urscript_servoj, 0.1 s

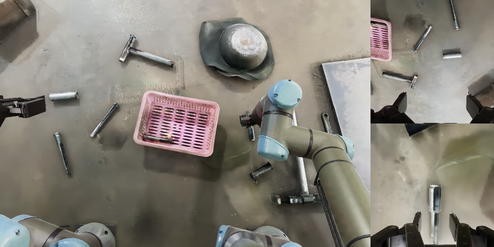R joints 78 -87 130 -133 -90 -16, 427 -256 58, 0 0 -100, -9 100 0, 45. L joints 71 -126 112 -104 -81 -16, 381 356 420, 49 0 -87, 0 100 0, 88. Camera 196 -7 973, 24 0 -97, 2 -100 0
servoj([1.3661, -1.5225, 2.2636, -2.3205, -1.5793, -0.2856]) # right
rq_move(125) # right
servoj([1.2459, -2.2028, 1.9512, -1.8207, -1.4189, -0.2730]) # left
rq_move(0) # left

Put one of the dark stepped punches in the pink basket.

servoj([1.3634, -1.4970, 2.2937, -2.3740, -1.5791, -0.2883]) # right
rq_move(126) # right
